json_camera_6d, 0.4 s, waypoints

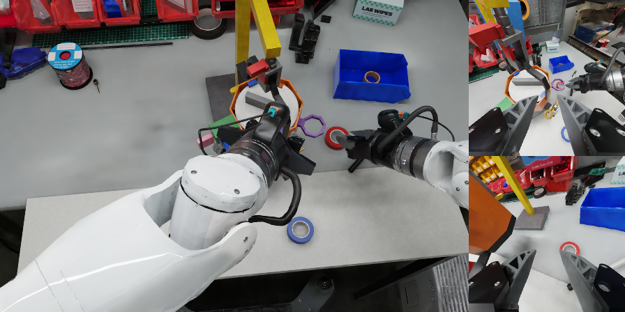R 243 -46 882, -50 -25 83, 86 -21 46, 37. L 79 -38 677, 32 -34 88, 91 38 -18, 30. Camera 899, 0 -44 -90
{"right": {"position": [0.243, -0.046, 0.882], "rotation": [-0.060, -0.944, -0.323, 0.861, -0.213, 0.462], "gripper": 0.037}, "left": {"position": [0.079, -0.038, 0.677], "rotation": [0.275, -0.859, -0.432, 0.906, 0.382, -0.183], "gripper": 0.030}}

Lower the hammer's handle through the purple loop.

{"right": {"position": [0.292, -0.055, 0.907], "rotation": [0.186, -0.963, -0.194, 0.908, 0.093, 0.409], "gripper": 0.038}, "left": {"position": [0.079, -0.038, 0.677], "rotation": [0.276, -0.858, -0.433, 0.906, 0.383, -0.182], "gripper": 0.030}}
